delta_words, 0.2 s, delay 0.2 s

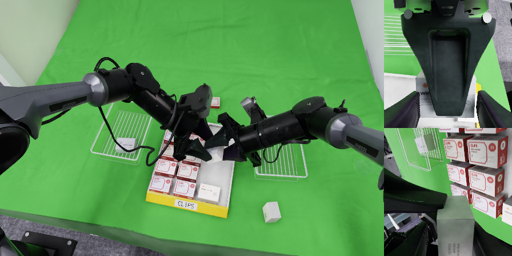R 50 537 268, -80 59 0, 57 77 -28, 37. L 39 528 273, 70 66 -28, -18 -22 -96, 50. Camera 689, 0 85 52, 100 0 0

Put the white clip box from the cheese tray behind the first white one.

R right 44 up 33 near 1 tipaway 0 L down 9 near 7 tipnear 3 ccw 3 tipleft 5 close 10
